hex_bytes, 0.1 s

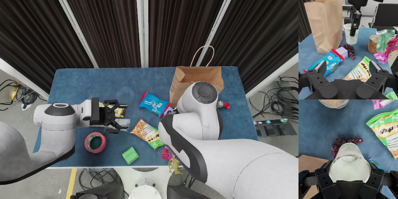R 136 711 241, -3 99 14, -98 0 -20, 66. L -108 675 221, 89 44 13, 15 -1 -99, 85. Camera 869, -1 91 41, 100 1 0

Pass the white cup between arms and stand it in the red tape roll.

7CD8858038008008003937E47FB83280685F7FA002
